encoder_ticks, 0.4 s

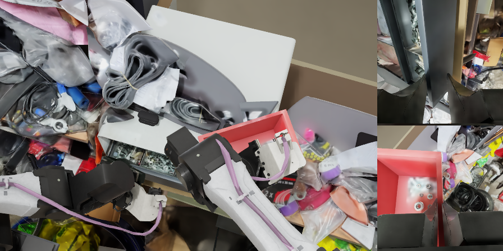R joints 52 95 82 -89 59 114, 268 -177 1350, 61 -62 -49, -76 -64 -15, 4. L joints -57 74 32 -10 -21 47, 228 113 1218, 62 -30 -73, -76 0 -65, 28. Camera -65 -126 2197, 40 13 -91, 30 -95 0
2643,3131,2981,1033,2724,3348,4,1394,2884,2417,1930,1809,2579,28

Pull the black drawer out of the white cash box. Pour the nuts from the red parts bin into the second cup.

2643,3131,2981,1033,2724,3348,0,1207,2810,2385,1818,1694,2418,0
